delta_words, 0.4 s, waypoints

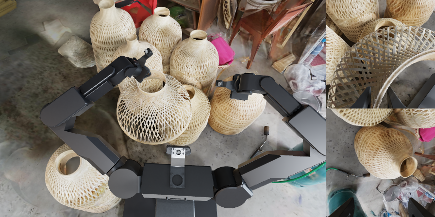R 335 735 532, 10 88 47, 16 -48 86, 55. L -68 718 615, 49 76 43, 63 3 -77, 16. Camera 1683, 0 86 51, 100 0 0

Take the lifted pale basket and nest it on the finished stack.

R right 105 down 96 away 74 tipaway 6 cw 8 tipright 1 open 2 L left 154 up 16 near 3 tipnear 2 ccw 26 close 16
